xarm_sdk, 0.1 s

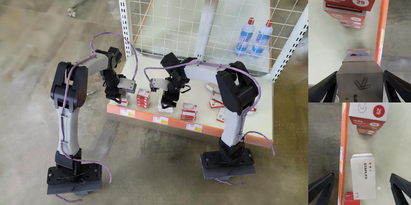R 284 -88 86, 7 32 -95, 96 -27 -2, 82. L 343 112 61, -8 -24 -97, -96 26 1, 66. Camera -377 32 1050, 56 -6 -83, -10 -99 0
right.set_servo_cartesian([284.4, -87.7, 85.9, -178.9, -18.9, 74.2])
right.set_gripper_position(774)
left.set_servo_cartesian([343.0, 111.9, 60.7, 179.1, -14.6, -105.1])
left.set_gripper_position(626)

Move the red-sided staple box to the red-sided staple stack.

right.set_servo_cartesian([289.6, -81.8, 94.6, -179.5, -21.1, 74.3])
right.set_gripper_position(785)
left.set_gripper_position(616)
